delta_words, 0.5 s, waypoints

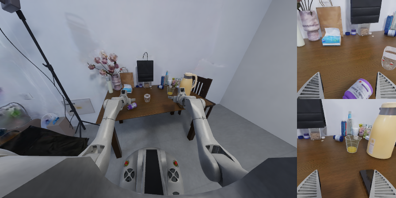R 274 418 761, 3 39 92, 100 -1 -3, 119. L -207 445 756, -1 44 90, 100 2 0, 119. Base. Camera 575, 0 50 86, 100 0 0

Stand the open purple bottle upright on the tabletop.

R down 1 tipaway 0 L right 0 close 2 B505501497
